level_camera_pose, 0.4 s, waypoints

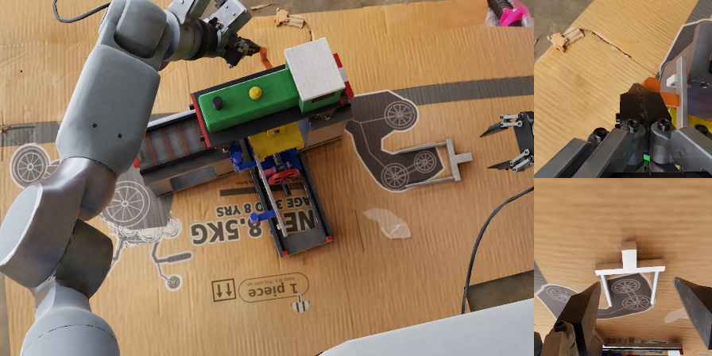R 423 1129 370, -44 90 3, 17 12 -98, 61. L -15 1023 531, 58 76 29, 62 -18 -76, 0. Camera 1206, 0 96 27, 100 0 0
R606782343456590503517512402061 L496756383558576529562482424000

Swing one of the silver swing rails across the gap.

R606782343456590503518512402062 L498756381558576528562480424000
